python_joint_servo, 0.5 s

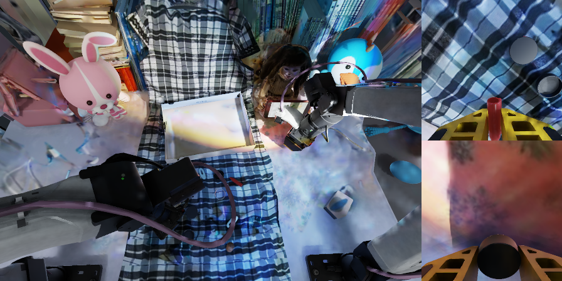R joints 6 111 66 -38 -7 -42, 353 -286 7, 11 13 -99, 75 -66 -1, 31. L joints -63 91 59 -52 -3 -16, 140 86 73, 9 -7 -99, -73 -68 -2, 9. Camera 58 -2 574, 47 -4 -88, -4 -100 2
right.servo_j([0.098, 1.931, 1.149, -0.670, -0.116, -0.737])
right.gripper.move(0.031)
left.servo_j([-1.096, 1.594, 1.036, -0.908, -0.048, -0.275])
left.gripper.move(0.009)

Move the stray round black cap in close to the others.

right.gripper.move(0.025)
left.servo_j([-1.311, 1.920, 1.274, -0.804, -0.095, -0.540])
left.gripper.move(0.003)
